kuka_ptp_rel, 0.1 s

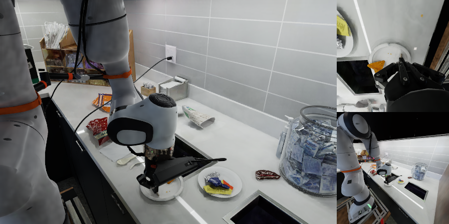R joints -11 3 24 -167 39 169 -116, 320 58 24, -1 14 -99, -100 1 1, 4. Camera 57 -417 574, 50 75 -44, 83 -55 0

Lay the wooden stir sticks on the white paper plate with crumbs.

PTP_REL {A1 -0.03, A2 -0.03, A3 -0.01, A4 -0.01, A5 -0.04, A6 -0.05, A7 0.01}
GRIP(0.2)
